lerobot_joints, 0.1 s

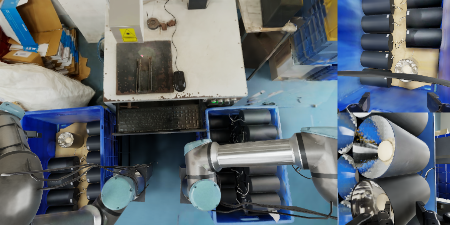R joints 7 -33 83 -86 -88 -88, 195 -595 -130, -6 81 -58, -4 58 81, 43. L joints 147 -72 108 -115 -100 48, 203 624 68, 5 -26 -96, -16 95 -26, 87. Camera 148 -22 1004, 21 1 -98, 4 -100 0
{"right_j1.pos": 6.9, "right_j2.pos": -33.1, "right_j3.pos": 82.9, "right_j4.pos": -85.5, "right_j5.pos": -87.9, "right_j6.pos": -88.4, "right_grip.pos": 49, "left_j1.pos": 146.5, "left_j2.pos": -71.7, "left_j3.pos": 108.0, "left_j4.pos": -115.2, "left_j5.pos": -100.5, "left_j6.pos": 48.3, "left_grip.pos": 99}

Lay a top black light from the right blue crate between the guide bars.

{"right_j1.pos": 7.0, "right_j2.pos": -33.2, "right_j3.pos": 83.4, "right_j4.pos": -86.0, "right_j5.pos": -87.8, "right_j6.pos": -88.4, "right_grip.pos": 48, "left_j1.pos": 146.5, "left_j2.pos": -71.7, "left_j3.pos": 108.0, "left_j4.pos": -115.2, "left_j5.pos": -100.5, "left_j6.pos": 48.3, "left_grip.pos": 100}
